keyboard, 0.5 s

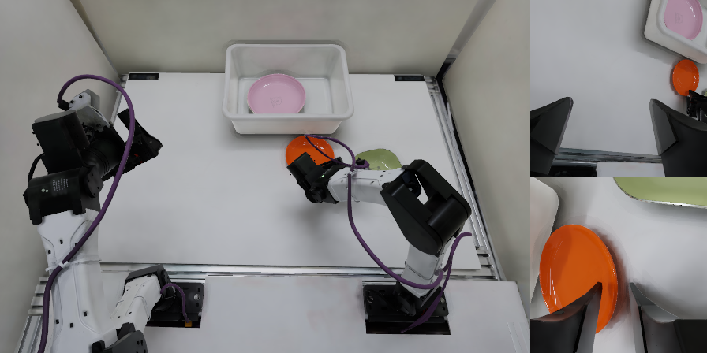R 180 851 451, 44 60 66, 44 50 -75, 30. L -271 581 363, 7 59 81, 89 -41 22, 87. Camera 877, 0 89 46, 100 0 0

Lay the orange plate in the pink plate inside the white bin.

R> a2 r10 w4 i2 x4
